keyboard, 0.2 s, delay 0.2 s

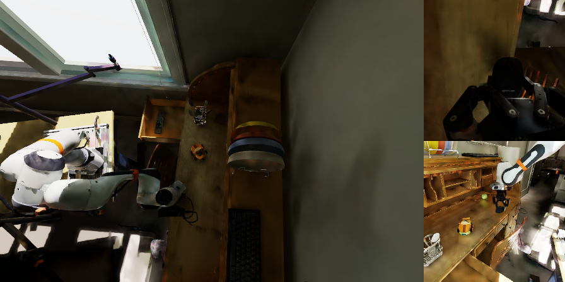R -223 1194 7, -3 100 2, -100 -3 -1, 62. Camera 1270, 0 96 28, 100 0 0

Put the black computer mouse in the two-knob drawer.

> a3 w27 e4 x41
